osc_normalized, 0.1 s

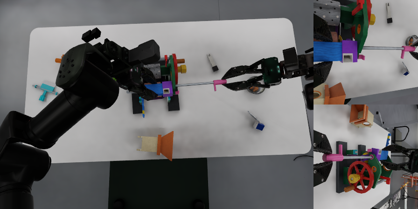R 476 -242 170, -4 87 -50, 100 5 1, 16. L 454 1 172, -15 -52 -84, -98 -5 20, 38. Camera 284 -8 867, 17 1 -99, -3 -100 -1

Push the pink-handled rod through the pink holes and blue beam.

[-0.004, 0.019, 0.000, 0.000, 0.000, 0.000, 1.00, 0.000, 0.000, 0.000, 0.000, 0.000, 0.000, 0.48]
